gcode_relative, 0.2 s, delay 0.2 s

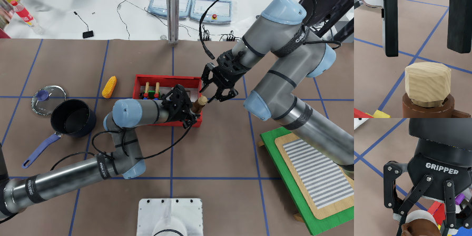R 475 -134 266, -17 41 -90, 79 60 12, 43. L 458 -98 175, 31 -69 -65, -91 -41 -1, 54. Camera 188 -20 788, 36 -1 -93, 0 -100 1

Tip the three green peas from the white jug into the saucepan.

T1 G91 G1 X-0.7 Y1.1 Z-2.4 A0.0 B0.0 C0.0 S43.6
T2 G91 G1 X0.0 Y0.0 Z0.0 A0.0 B0.0 C0.0 S14.8
